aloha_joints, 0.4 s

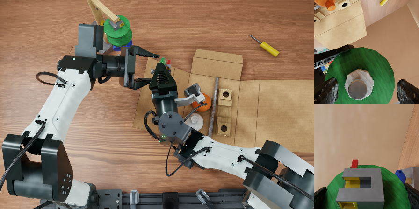R joints 57 95 39 56 50 84, 335 18 221, 99 11 1, 2 -7 -100, 78. L joints -9 96 71 -31 67 -95, 347 39 227, 9 -93 -36, 87 -10 49, 55. Camera 20 2 890, 32 4 -95, -1 -100 -5
[-0.161, 1.674, 1.238, -0.544, 1.163, -1.657, 0.58, 0.994, 1.661, 0.676, 0.986, 0.873, 1.472, 0.83]

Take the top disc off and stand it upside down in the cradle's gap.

[-0.190, 1.643, 1.175, -0.453, 1.121, -1.740, 0.58, 0.994, 1.662, 0.674, 0.988, 0.875, 1.469, 0.39]
